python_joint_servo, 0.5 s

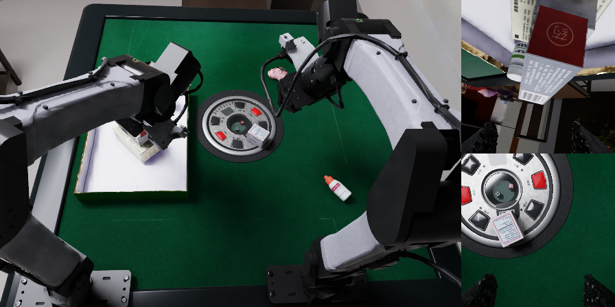R joints 2 86 74 -56 -9 -25, 341 -195 171, 36 16 -92, 46 -89 2, 58. L joints -33 90 64 -46 -42 97, 335 148 141, 55 43 -72, -76 61 -21, 50. Camera -121 -1 704, 52 -9 -85, -5 -100 7
right.servo_j([0.027, 1.499, 1.289, -0.985, -0.150, -0.432])
right.gripper.move(0.058)
left.servo_j([-0.572, 1.570, 1.112, -0.809, -0.726, 1.697])
left.gripper.move(0.050)

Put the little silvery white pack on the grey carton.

right.servo_j([0.060, 1.475, 1.044, -0.676, -0.248, -0.674])
left.servo_j([-0.473, 1.503, 1.180, -0.911, -0.588, 1.492])
left.gripper.move(0.049)
